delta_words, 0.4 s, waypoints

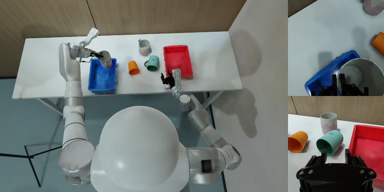R 137 1050 554, -33 34 88, 94 1 34, 37. L -288 1006 678, 33 81 48, 86 -5 -51, 7. Camera 1184, 0 93 36, 100 0 0

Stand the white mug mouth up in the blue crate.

R right 0 tipaway 0 open 1 L right 1 down 59 near 2 tipaway 0 close 7
